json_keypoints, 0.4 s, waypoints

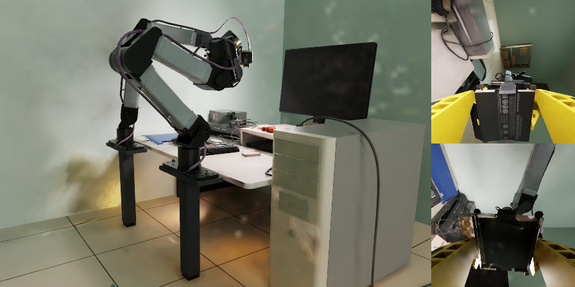R 219 -77 312, 41 90 14, -15 -9 99, 83. L 267 -91 316, -28 -94 -20, -14 -17 98, 94. Camera -510 -1056 278, 58 79 -19, 81 -59 0
{"right": {"points": [170.2, -185.2, 294.5, 226.8, -72.4, 261.0, 211.8, -81.6, 362.3]}, "left": {"points": [301.1, 21.7, 340.5, 259.1, -100.4, 372.0, 274.9, -81.2, 260.6]}}

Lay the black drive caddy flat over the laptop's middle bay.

{"right": {"points": [170.9, -185.5, 294.8, 225.4, -73.6, 272.5, 214.0, -80.8, 351.0]}, "left": {"points": [301.6, 21.3, 340.6, 261.5, -97.8, 355.0, 272.9, -84.3, 277.1]}}
